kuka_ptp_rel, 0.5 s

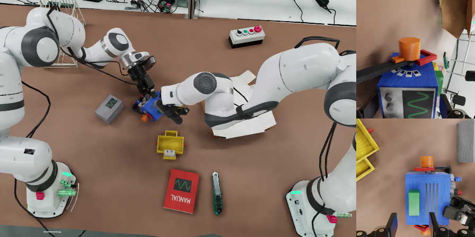R joints 28 26 30 -119 -47 165 -52, 320 76 140, 23 38 -90, 47 77 44, 46. L joints -3 48 -23 -101 -37 103 43, 388 156 62, -71 -56 -42, -23 -39 89, 81. Camera -200 1 1110, 43 3 -90, 8 -100 1

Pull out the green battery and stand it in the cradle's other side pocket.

R: GRIP(46.3)
L: PTP_REL {A1 -0.15, A2 -0.14, A3 0.07, A4 -0.11, A5 -0.08, A6 0.10, A7 0.41}
L: GRIP(25.4)
